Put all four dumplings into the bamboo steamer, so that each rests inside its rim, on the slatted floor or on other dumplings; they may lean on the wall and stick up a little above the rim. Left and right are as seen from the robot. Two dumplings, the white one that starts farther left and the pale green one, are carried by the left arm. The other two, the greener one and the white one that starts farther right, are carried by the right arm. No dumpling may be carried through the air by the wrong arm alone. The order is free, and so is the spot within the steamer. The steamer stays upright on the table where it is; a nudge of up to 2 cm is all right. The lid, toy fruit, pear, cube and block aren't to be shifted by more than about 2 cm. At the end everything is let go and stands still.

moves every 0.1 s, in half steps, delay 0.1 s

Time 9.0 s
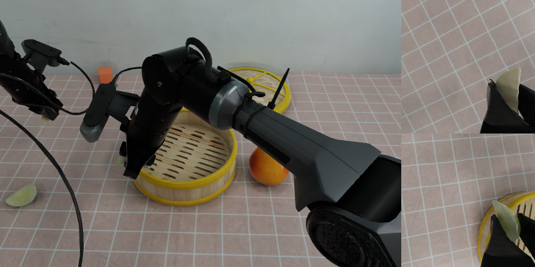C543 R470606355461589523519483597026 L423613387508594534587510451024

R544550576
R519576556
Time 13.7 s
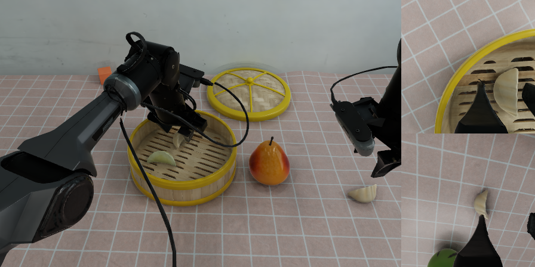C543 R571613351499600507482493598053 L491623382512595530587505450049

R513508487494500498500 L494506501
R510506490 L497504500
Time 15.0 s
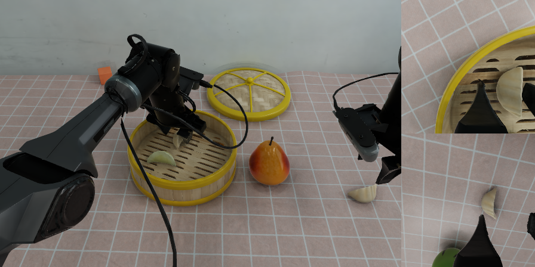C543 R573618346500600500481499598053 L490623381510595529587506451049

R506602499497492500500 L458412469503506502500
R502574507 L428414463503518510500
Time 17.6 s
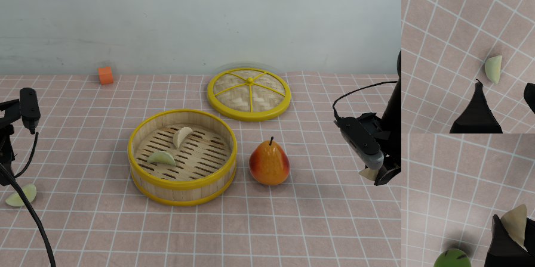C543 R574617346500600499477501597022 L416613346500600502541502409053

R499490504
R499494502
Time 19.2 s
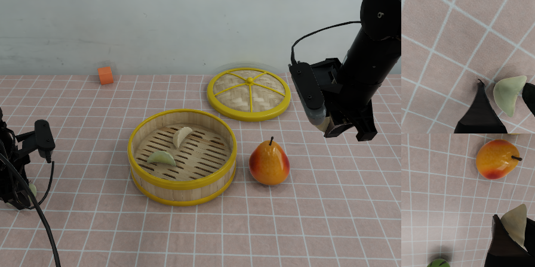C543 R544595356493597525488475596022 L416631345501600498545498411045

R354510542509518517500 L503508500497500500490
R353508543511520522500 L503508500497500500490
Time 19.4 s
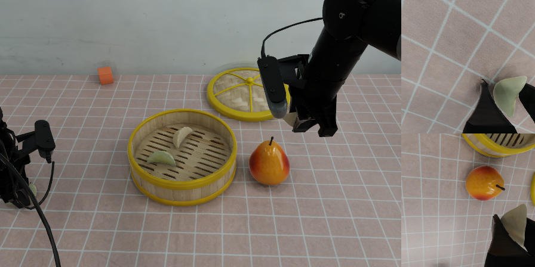C543 R531596360490596527494472596022 L416632345501600498545498411038

R351514545510520523500 L501506498497500500490
R353518549511520524500 L500502500500500500490
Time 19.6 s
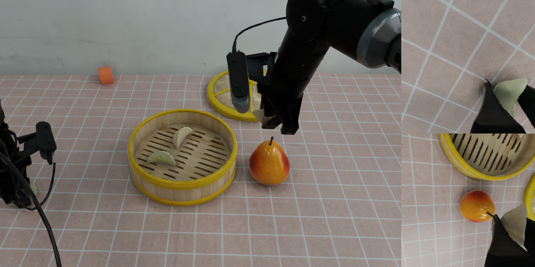C543 R519596363486594530500470595022 L417632345501600497545497411031

R372554548504524521500 L499500502500500500490
R390588548499526517500 L499500502500500500495
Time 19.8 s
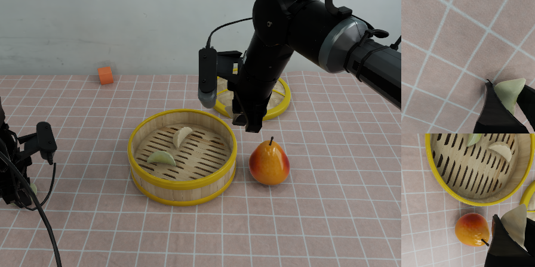C543 R508598367482593532507469595022 L417632345501600497545497411030

R429608541493524509500 L500486500502500501495
R457614535491522505500 L500470500502500501495
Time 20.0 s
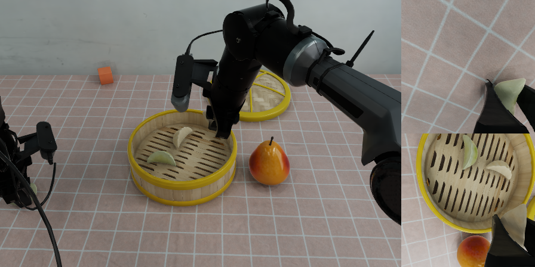C543 R500608369482593531515472595022 L417632345501600497545497411030

R478594528493514502500 L499438502504500501505
R484574523497508500500 L497408500507500501500
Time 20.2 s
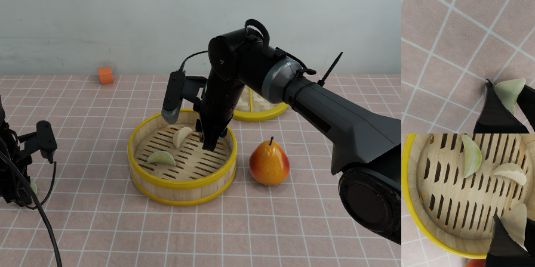C543 R499617371484595528520476595022 L417630346501600498545498411030

R487550520 L498398499509500502500
R488534518 L498404496507500501500
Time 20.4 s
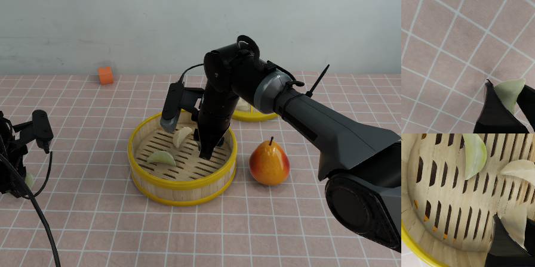C543 R499622372485595526520477595022 L417622347500600501545501411030

R490522515 L498438493
R492514514 L499466492
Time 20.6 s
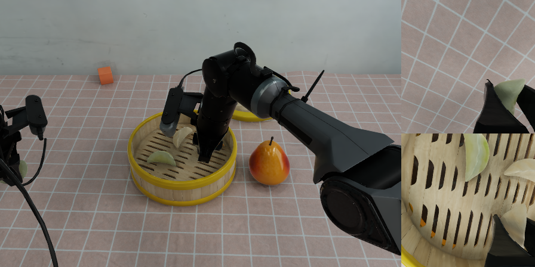C543 R498624372485595526521477595022 L417616347500600503545503411030

R493510512504500501528 L498484493
R493510509503500500528 L498490493
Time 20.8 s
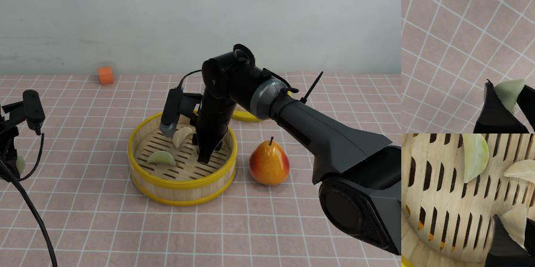C543 R498624373484595527521477595033 L417615347500600503545502411030

R494510508503500500516 L497490495
R498510503 L497490495
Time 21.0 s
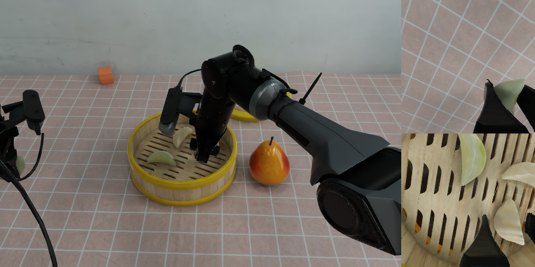C543 R498624374484595528521476595049 L417615347500600503545502411030

R499510502 L498490496
R499510502 L500494497
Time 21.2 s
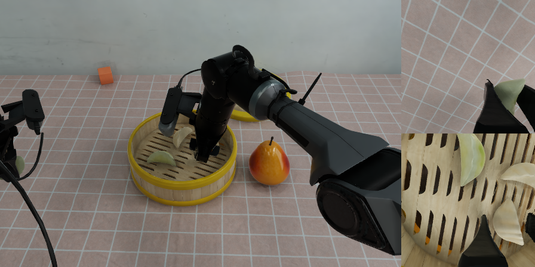C543 R498624374484595528521476595049 L417614346500600502545502411030

R499508502
R499506502
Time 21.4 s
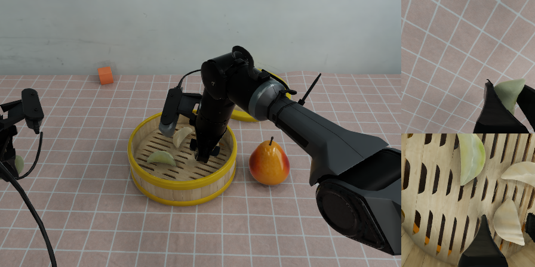C543 R498625374485595528521476595049 L417614346500600503545502411030

hold
hold
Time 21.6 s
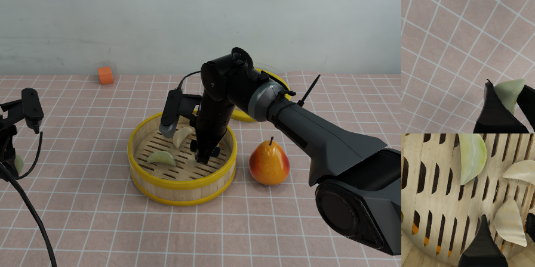C543 R498625374485595528521476595049 L417614346500600503545502411031

hold
R501480498503500502500 L522494502502494501500
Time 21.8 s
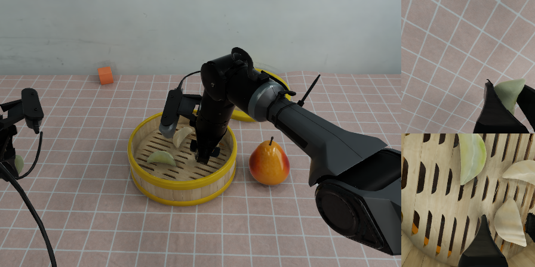C543 R498625374485595528521476595049 L417614346500600503545502411031

R503462493 L542488505503488500500
R511428486505500504500 L579480510505474497500
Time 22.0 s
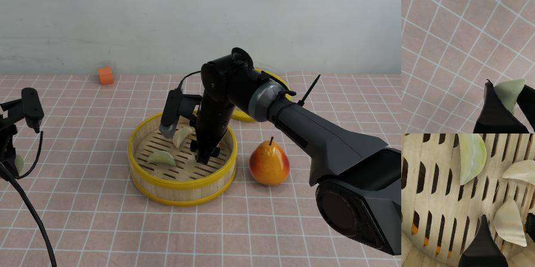C543 R498624373485595528521475595049 L419613347500600503547503412031

R517400478508500506500 L605474512507464495500
R544392461505502504500 L626472516508450493500
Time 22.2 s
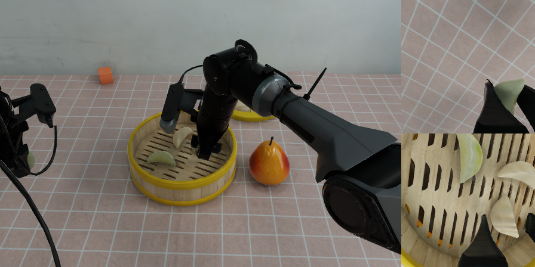C543 R499617372483594530521474594049 L427611348501600505554504416031

R564394449502506501500 L637472517509440492500
R590422439494510498500 L636478516507434491500
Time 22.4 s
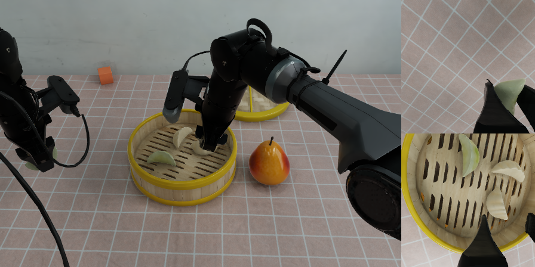C543 R503608368483594530522473594049 L439609349502600508566505425031

R609448434489514494500 L628484516506434489500
R620474430485516493500 L621494515503432487500
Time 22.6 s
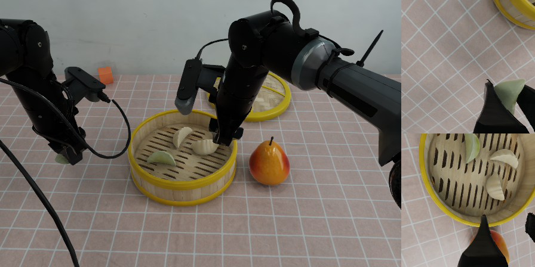C543 R511602362485595529525475594049 L451606351503599511579504439031

R624486428485518493500 L618502512501432486500
R616492432487518494500 L618508512501432486500
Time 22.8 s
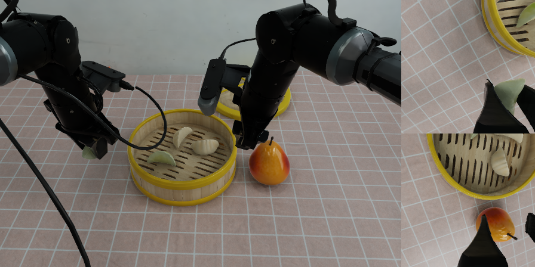C543 R522601356489596525529479594049 L461605353505599512589501455031

R604492437490518497500 L622510513501434486500
R581494450491514498500 L627520514500434484500
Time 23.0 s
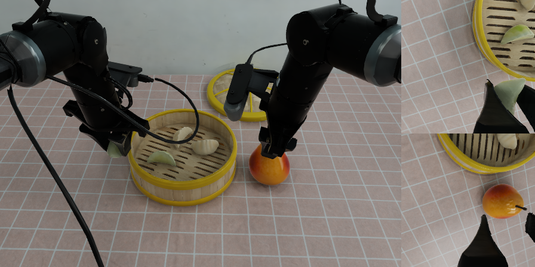C543 R531600351492597522533482593049 L472605354507599514596497472030

R562496460493512499500 L630532517497434485500
R534496476497506500500 L613556516493442489500
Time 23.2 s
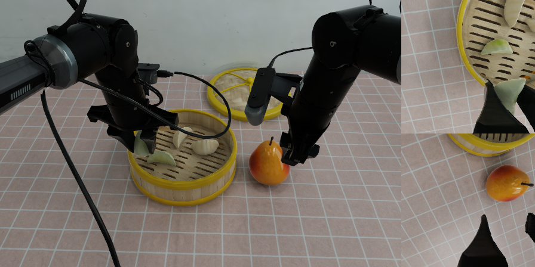C543 R537600347494598520536483592049 L483607356509598515599492490030

R517498488 L596574515491450493500
R507498495 L560578512490470500500
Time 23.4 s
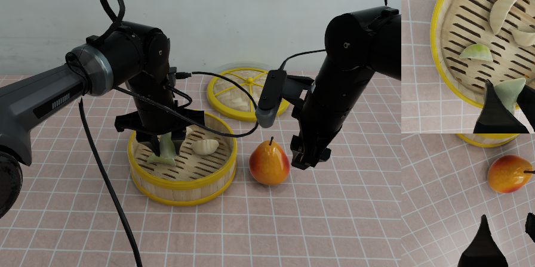C543 R538600346494598520537484591049 L492612357510599514599489505030

R504498498 L535574510492486504500
R504496498 L515556507495496506500
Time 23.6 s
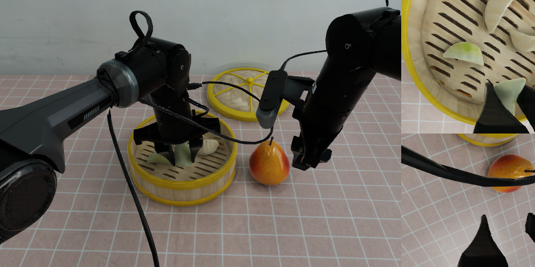C543 R538600346494598520537484591049 L496618358509599512599490511030

R504496498 L508542506
R502498497 L505528504
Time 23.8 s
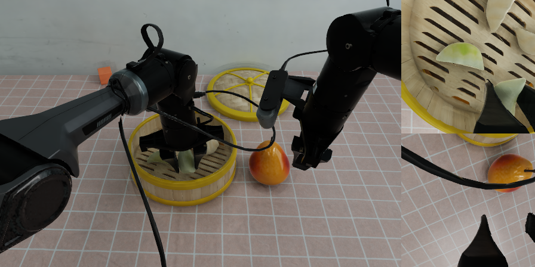C543 R539600346494598520537483591049 L496622358507599510599491512030

L505520504500500503500
L503514502500500503519
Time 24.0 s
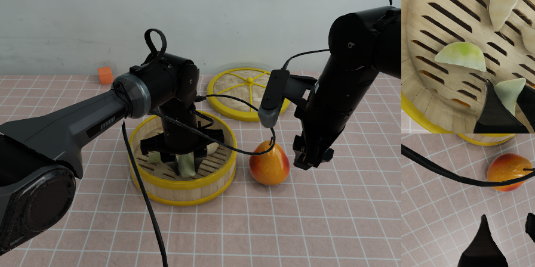C543 R539600346494598520538484591049 L496623358507599509599492512030

L502512504500500503519
L502510504502500501511
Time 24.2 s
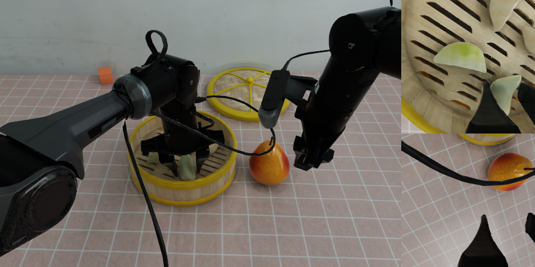C543 R539600346494598520538484591049 L497624358507599509599492512043

L503508502
L502508504
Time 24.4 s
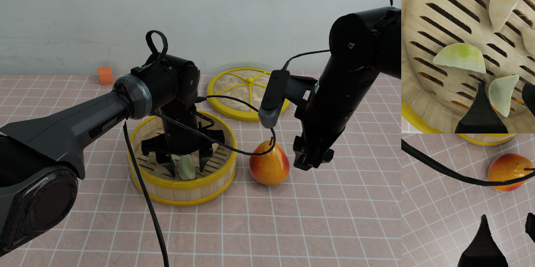C543 R539600346494598520538484591049 L497624358507599509599492512048

L502510501
L502508501
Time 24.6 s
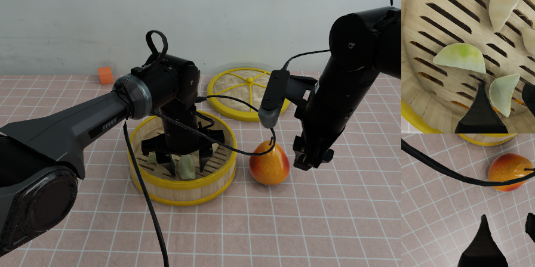C543 R539600346494598520538484591049 L497624358507599509599492512048

L502506501
L502504501
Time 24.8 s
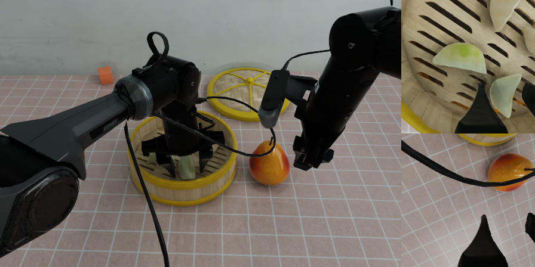C543 R539600346494598520538484591049 L497624358506599509599493512048

hold
hold
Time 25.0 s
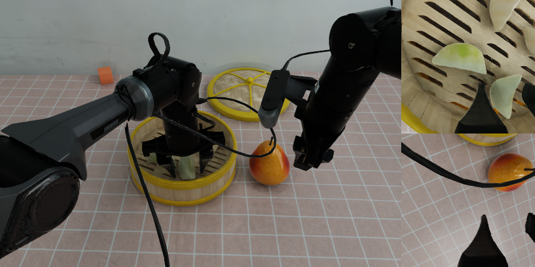C543 R539600346494598520538484591049 L497624358506599509599493512048

hold
hold
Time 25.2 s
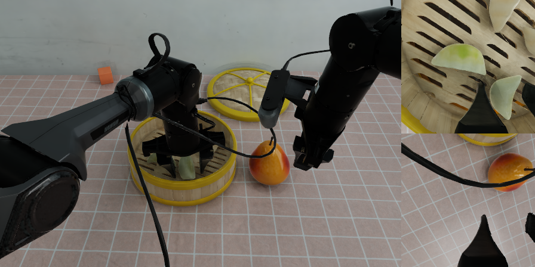C543 R539600346494598520538484591049 L497625358506599510599493512048

hold
L498482499501500498500
L497462498504500498500
L486430489508500496500
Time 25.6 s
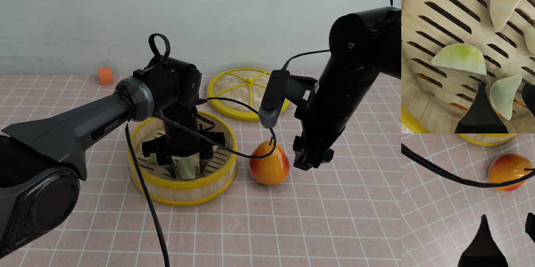C543 R539600346494598520538484591049 L497624358506599510599492512048

L477404481511498493500
L451394468511494493500
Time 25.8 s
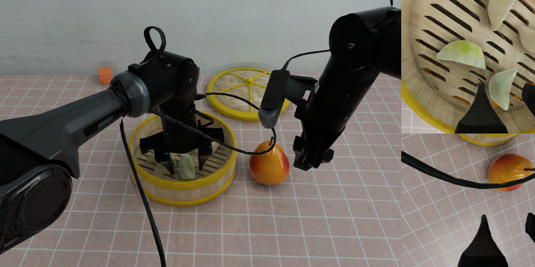C543 R539600346494598520538484591049 L496617356508599512599491512048

L429398461509490495500
L406420451505486497500
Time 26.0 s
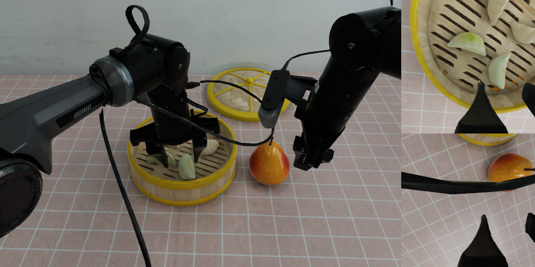C543 R539600346494598520538484591049 L491609353509599515599489513048

L393440445501482498500
L387460440500480500500
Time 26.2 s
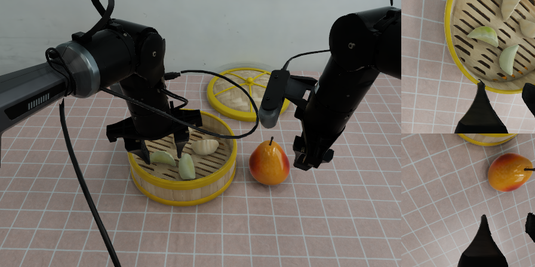C543 R539600346494598520538484591049 L483603348508598515598489517048

L385468439498478499500
L393476442500478500500
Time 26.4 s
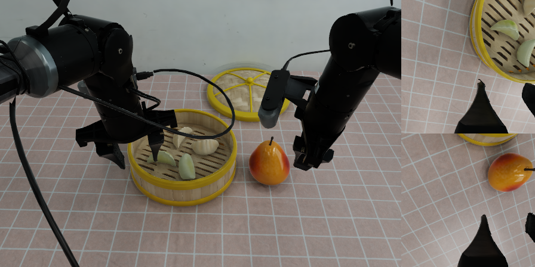C543 R539600346494598520538484591049 L473601343507599515597490523048

L400480446500478500500
L423486456501482498500
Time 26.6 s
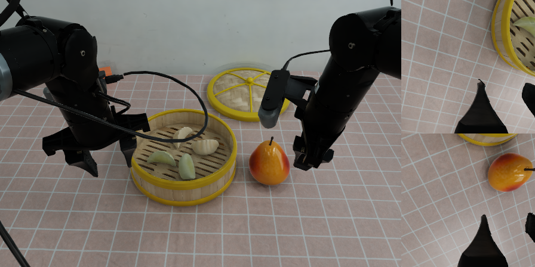C543 R539600346494598520538484591049 L464599338505599515595491529048

L439490467501486498500
L467492484501492498500
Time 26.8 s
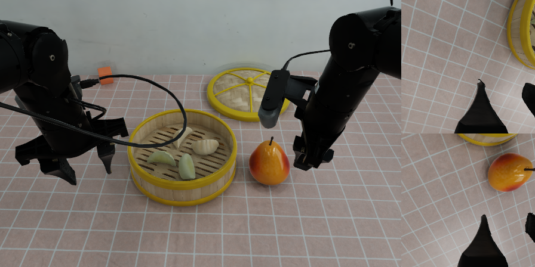C543 R539600346494598520538484591049 L459599335505599515594491533048

L485494493
L496494499
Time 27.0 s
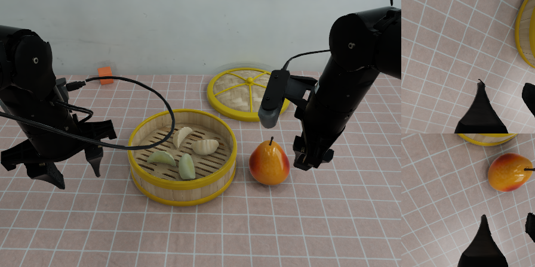C543 R539600346494598520538484591049 L457599334504599515593491535048

L497494500
L499494502
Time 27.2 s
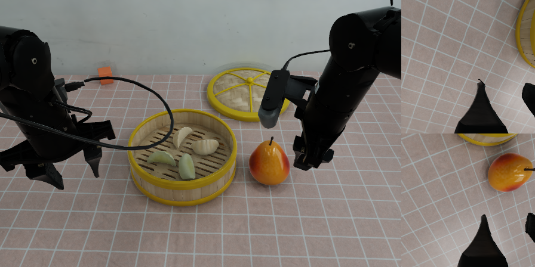C543 R539600346494598520538484591049 L457599334504599515593491535048

L500494500
L500494500
L500496500
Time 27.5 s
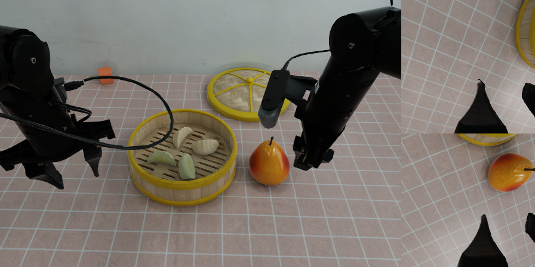C543 R539600346494598520538484591049 L457598334504599515593490535048

hold
hold
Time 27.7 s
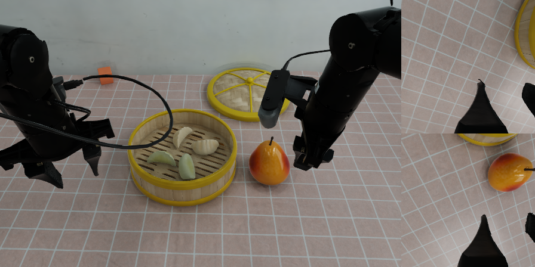C543 R539600346494598520538484591049 L457598334505599515593490535048

hold
hold
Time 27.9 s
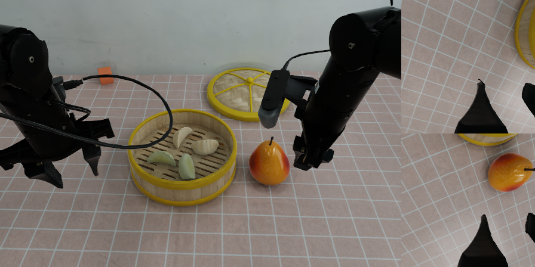C543 R539600346494598520538484591049 L457598334504599515593490535048

hold
hold
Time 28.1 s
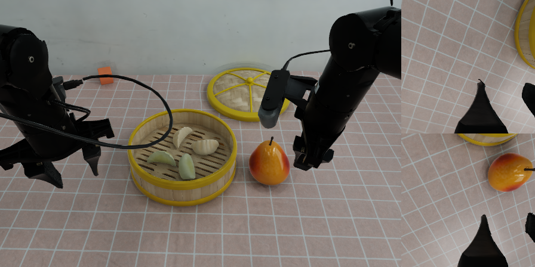C543 R539600346494598520538484591049 L456598334505599515593490535048

hold
hold
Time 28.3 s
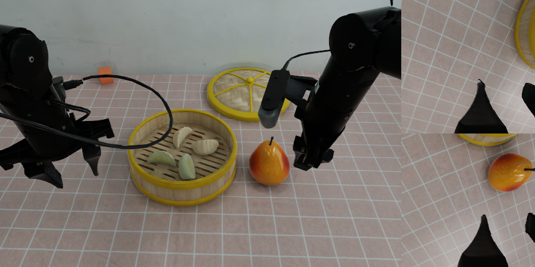C543 R539600346494598520538484591049 L457598334505599515593490535048

hold
hold
